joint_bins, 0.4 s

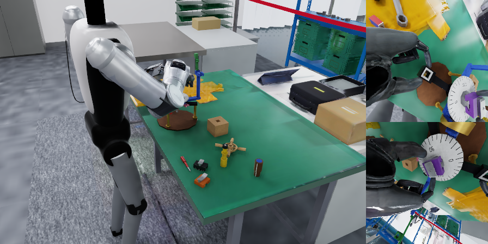R joints -46 -3 58 -80 36 44 21, 396 22 161, 2 4 -100, 77 63 4, 49, tips 79 127 74, 41 142 146, 26 99 68, 2 107 72, -20 113 68. L joints -3 6 -4 -81 -9 -25 2, 379 160 102, 11 -93 -35, -99 -11 0, 30, tips 51 -124 90, 6 -132 147, -8 -97 68, -29 -99 69, -49 -97 67. Camera -161 -1176 768, 38 77 -51, 90 -44 0

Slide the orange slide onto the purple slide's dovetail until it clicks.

150 114 99 76 109 149 172 158 131 125 130 128 131 129 128 128 128 128 128 128 128 128 128 128 128 128 128 128 128 128 0 128 128 128 128 128 128 128 128 128 128 128 128 128 128 128
